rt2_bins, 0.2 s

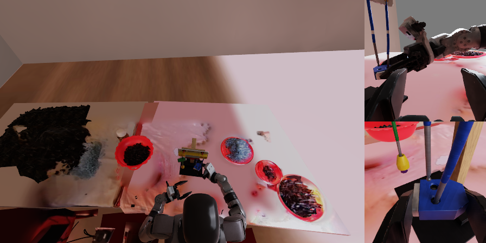R 361 -20 81, 55 79 -26, 82 -58 -1, 49. L 224 38 111, 37 -89 25, -92 -40 -6, 57. Camera -116 58 1077, 65 3 -76, 6 -100 1

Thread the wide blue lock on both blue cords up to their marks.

0 128 128 128 128 128 128 139 128 128 128 128 128 128 73
